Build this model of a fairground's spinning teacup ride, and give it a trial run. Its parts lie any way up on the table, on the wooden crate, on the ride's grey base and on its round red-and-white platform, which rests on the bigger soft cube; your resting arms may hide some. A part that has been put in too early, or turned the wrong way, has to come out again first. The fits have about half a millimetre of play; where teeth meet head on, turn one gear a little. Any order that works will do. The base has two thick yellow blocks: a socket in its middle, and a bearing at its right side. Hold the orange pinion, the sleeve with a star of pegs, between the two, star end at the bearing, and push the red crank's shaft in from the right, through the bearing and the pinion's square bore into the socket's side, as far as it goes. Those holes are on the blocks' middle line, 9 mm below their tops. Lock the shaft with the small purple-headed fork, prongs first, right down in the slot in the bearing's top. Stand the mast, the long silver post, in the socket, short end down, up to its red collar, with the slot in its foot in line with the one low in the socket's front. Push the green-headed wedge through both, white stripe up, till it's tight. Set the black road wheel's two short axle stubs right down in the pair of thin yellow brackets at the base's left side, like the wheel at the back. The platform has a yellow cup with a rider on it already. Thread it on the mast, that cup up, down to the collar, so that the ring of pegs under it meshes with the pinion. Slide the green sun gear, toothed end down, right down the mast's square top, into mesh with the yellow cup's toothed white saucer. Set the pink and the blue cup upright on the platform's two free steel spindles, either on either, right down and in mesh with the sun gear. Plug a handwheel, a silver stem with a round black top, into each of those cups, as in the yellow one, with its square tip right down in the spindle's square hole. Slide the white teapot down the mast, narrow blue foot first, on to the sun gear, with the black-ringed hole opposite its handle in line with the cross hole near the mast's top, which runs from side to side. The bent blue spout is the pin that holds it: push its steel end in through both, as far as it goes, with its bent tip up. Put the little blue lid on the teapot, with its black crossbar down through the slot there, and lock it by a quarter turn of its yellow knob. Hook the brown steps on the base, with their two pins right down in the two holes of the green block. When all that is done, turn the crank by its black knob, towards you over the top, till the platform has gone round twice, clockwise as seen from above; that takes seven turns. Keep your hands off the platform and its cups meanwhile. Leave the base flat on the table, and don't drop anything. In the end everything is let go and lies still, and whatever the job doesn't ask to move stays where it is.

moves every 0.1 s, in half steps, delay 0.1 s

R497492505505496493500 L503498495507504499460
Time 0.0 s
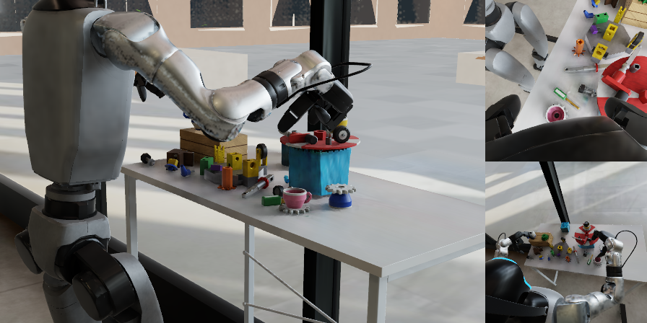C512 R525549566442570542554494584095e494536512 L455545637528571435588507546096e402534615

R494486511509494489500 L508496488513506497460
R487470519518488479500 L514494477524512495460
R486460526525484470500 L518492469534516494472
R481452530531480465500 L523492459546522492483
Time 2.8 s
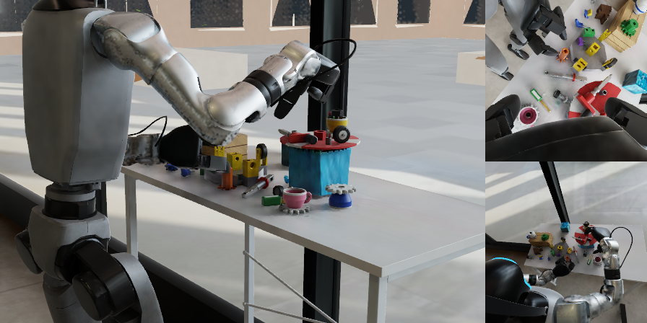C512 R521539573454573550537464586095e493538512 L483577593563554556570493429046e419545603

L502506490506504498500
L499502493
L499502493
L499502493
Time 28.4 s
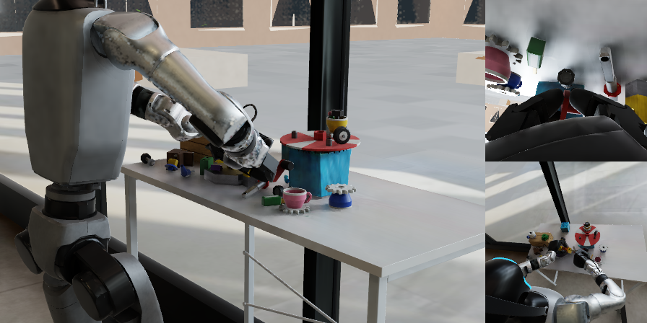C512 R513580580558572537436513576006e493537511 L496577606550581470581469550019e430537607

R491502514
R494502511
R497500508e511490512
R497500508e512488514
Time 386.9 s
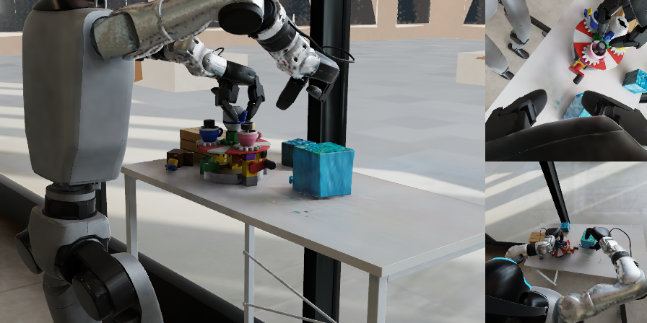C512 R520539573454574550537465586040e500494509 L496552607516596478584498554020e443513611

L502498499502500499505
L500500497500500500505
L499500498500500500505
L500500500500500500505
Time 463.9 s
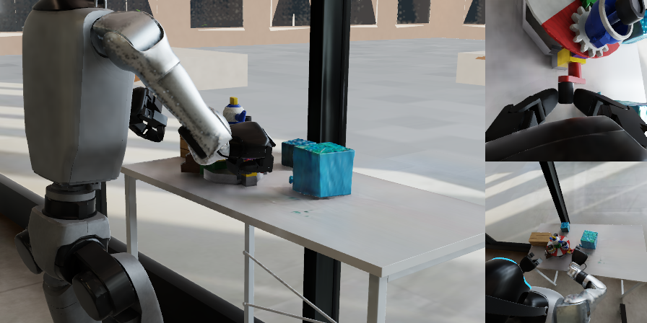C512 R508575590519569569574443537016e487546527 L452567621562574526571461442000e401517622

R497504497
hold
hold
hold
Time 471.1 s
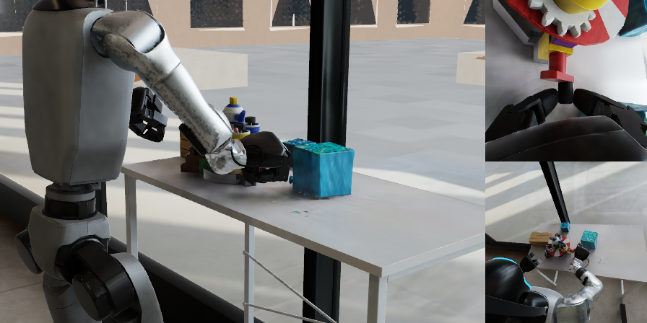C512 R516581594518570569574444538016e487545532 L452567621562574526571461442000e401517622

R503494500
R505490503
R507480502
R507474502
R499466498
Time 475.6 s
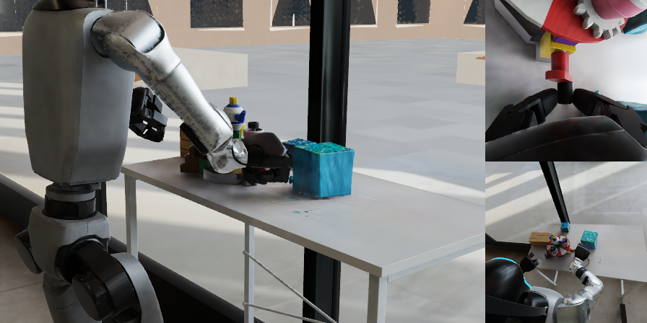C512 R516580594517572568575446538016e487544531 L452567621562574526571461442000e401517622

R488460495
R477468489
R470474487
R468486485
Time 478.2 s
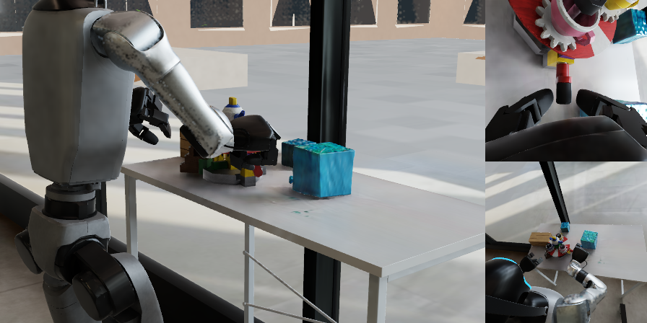C512 R510572591519570569573443538027e488545527 L452567621562574526571461442042e401517622

R502504496497502503505 L500500500500500500510
R502506496497500503505 L500500500500500500508
L500500500500500500506
L500500500500500500505
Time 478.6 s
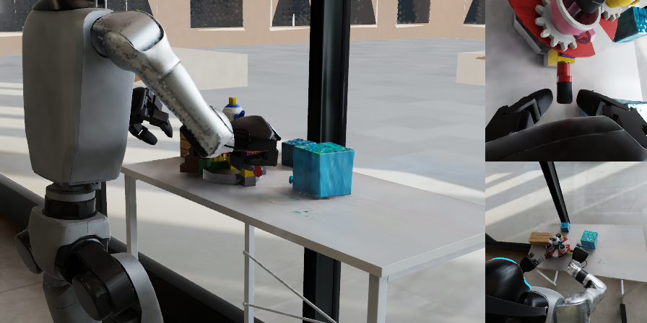C512 R510572591518571568574445538028e488545527 L452567621562574526571461442047e401517622

L500500500500500500505
L500500500500500500505
R499492493 L500500500500500500505
R497484484 L500500500500500500505
R493466471 L500500500500500500505
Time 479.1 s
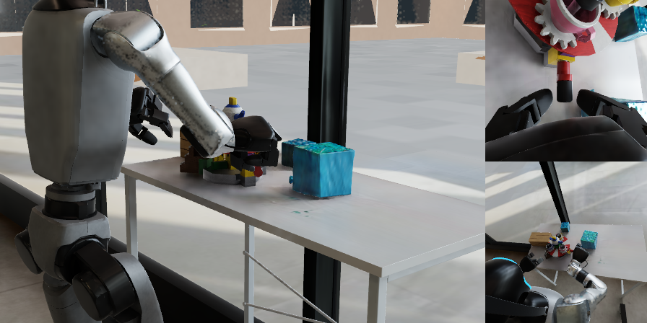C512 R510572590518571568574445538028e488544525 L452567621562574526571461442047e401517622

R491456463 L500500500500500500505
R498444443500502500525 L500500500500500500505
R503436431501502502525 L500500500500500500505
R509432423503502500520
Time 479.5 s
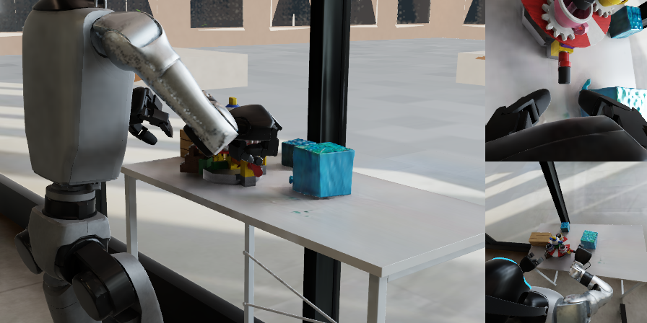C512 R510565582519572567574445538036e490543519 L452567621562574526571461442048e401517622

R506432425503500500513
R506436434503498500509
R505440439503498500507
R502462463503500500506
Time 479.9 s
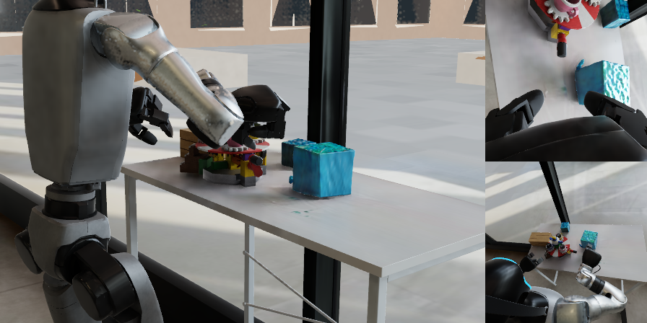C512 R512553568519572567574445539047e492536507 L452567621562574526571461442048e401517622

R500480484503500500505
R499494498501500502505e504492499
R500500497498500501505
hold
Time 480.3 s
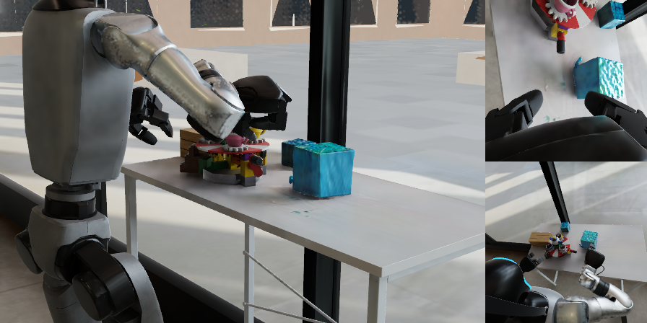C512 R512550566518571568574445538048e492534504 L452567621562574526571461442048e401517622

R502504496
R502502496
hold
hold
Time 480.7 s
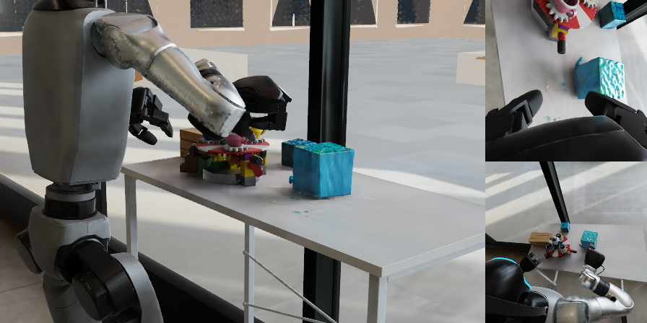C512 R512551566518572568574445538049e492533504 L452567621562574526571461442048e401517622

hold
hold
hold
hold
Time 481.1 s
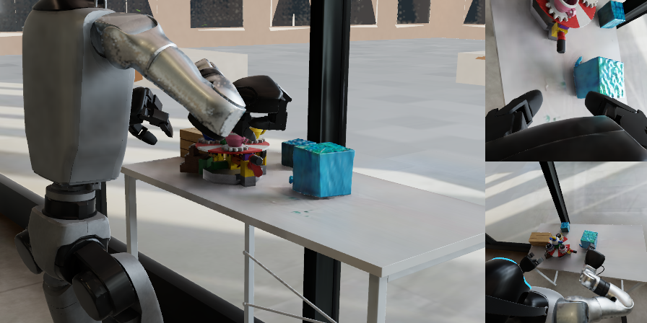C512 R512551566518572567574445538049e492533504 L452567621562574526571461442048e401517622

hold
hold
hold
hold
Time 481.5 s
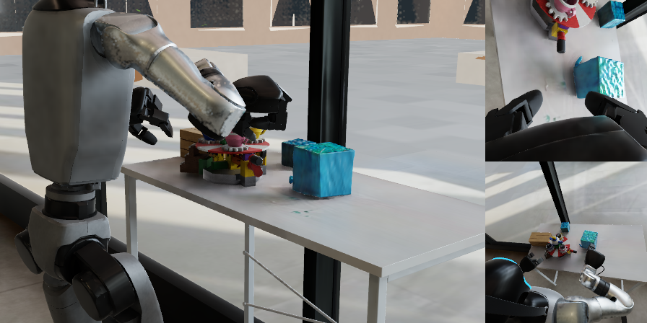C512 R512551566518572567574445538049e492533504 L452567621562574526571461442048e401517622

hold
hold
hold
hold
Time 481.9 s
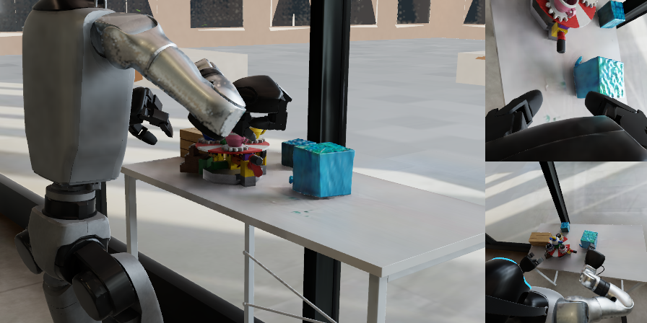C512 R512551566518572567574445538049e492533504 L452567621562574526571461442048e401517622

done
